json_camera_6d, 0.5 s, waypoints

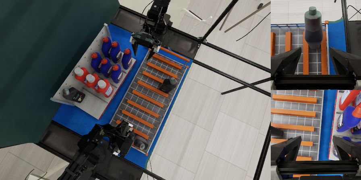R 34 -181 769, -23 72 66, -93 -36 7, 62. L -26 254 731, 57 46 68, -47 86 -18, 53. Camera 1029, 0 -21 -98
{"right": {"position": [0.034, -0.181, 0.769], "rotation": [-0.285, 0.597, -0.750, -0.931, -0.360, 0.068], "gripper": 0.062}, "left": {"position": [-0.026, 0.254, 0.731], "rotation": [0.672, 0.222, -0.706, -0.475, 0.861, -0.182], "gripper": 0.053}}

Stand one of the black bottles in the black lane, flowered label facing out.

{"right": {"position": [0.034, -0.181, 0.769], "rotation": [-0.284, 0.597, -0.750, -0.931, -0.359, 0.067], "gripper": 0.062}, "left": {"position": [-0.012, 0.262, 0.743], "rotation": [0.673, 0.219, -0.706, -0.474, 0.861, -0.184], "gripper": 0.054}}
